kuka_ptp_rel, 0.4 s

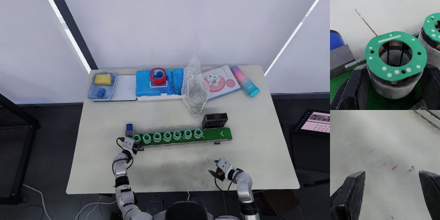R joints 2 -39 -9 -21 7 40 60, 251 -171 88, 47 60 -65, 78 -63 -1, 53. L joints -32 30 5 46 -9 4 -41, 403 222 54, 81 -39 -43, -43 -90 1, 44. Camera 51 51 1084, 46 1 -89, 0 -100 -2

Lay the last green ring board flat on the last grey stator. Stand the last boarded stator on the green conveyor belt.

R: PTP_REL {A1 0.01, A2 -0.01, A3 0.00, A4 -0.09, A5 0.00, A6 0.00, A7 0.00}
R: GRIP(54.1)
L: PTP_REL {A1 0.21, A2 -0.11, A3 -0.09, A4 -0.42, A5 0.06, A6 -0.32, A7 -0.02}
L: GRIP(34.9)
